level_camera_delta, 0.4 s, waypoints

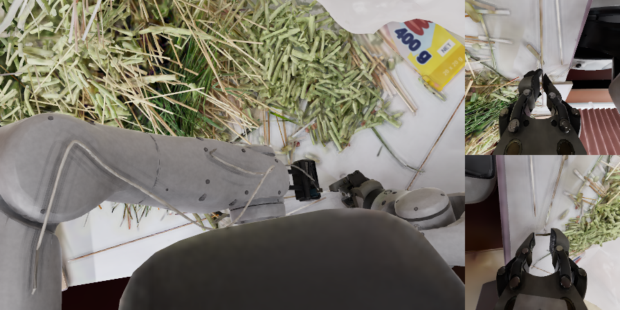R 205 987 99, -30 90 30, -37 -40 83, 29. L 26 984 75, -1 100 -2, 15 -2 -99, 1. Camera 1033, 0 99 17, 100 0 0

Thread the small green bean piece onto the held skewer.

R494499501500500500489 L500500500500500500499
